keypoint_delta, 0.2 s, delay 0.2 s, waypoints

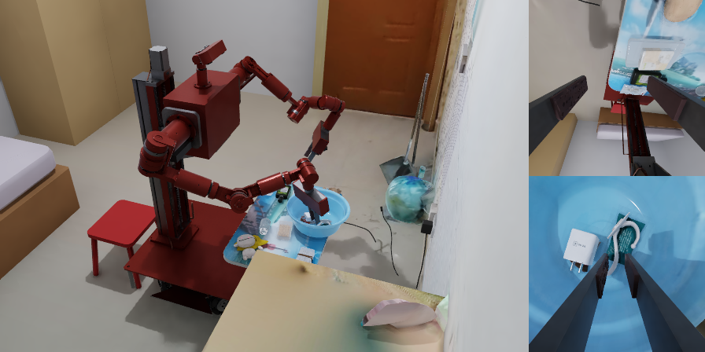R 207 1211 1462, 21 97 14, 57 0 -82, 21. L 194 1139 1803, -42 91 5, -11 1 -99, 80. Camera 1279, 0 56 83, 100 0 0

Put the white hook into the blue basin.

R460430469498500506502500498 L498502497499500505498500496
